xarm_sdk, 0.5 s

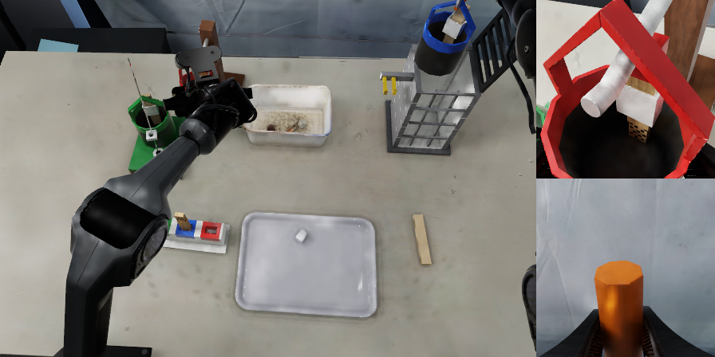R 548 -239 464, 98 7 -20, 7 -100 2, 24. L 529 185 125, 57 39 -72, 35 -91 -22, 75. Camera -3 4 850, 44 5 -90, 5 -100 -3
right.set_servo_cartesian([548.0, -238.9, 463.8, 175.4, -78.2, 8.5])
right.set_gripper_position(203)
left.set_servo_cartesian([528.9, 185.5, 124.7, -162.9, -41.1, 9.6])
left.set_gripper_position(636)

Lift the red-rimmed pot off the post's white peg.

right.set_servo_cartesian([542.0, -267.1, 461.8, 178.8, -80.9, 3.5])
right.set_gripper_position(0)
left.set_servo_cartesian([529.1, 185.4, 124.9, -163.0, -41.2, 9.7])
left.set_gripper_position(422)
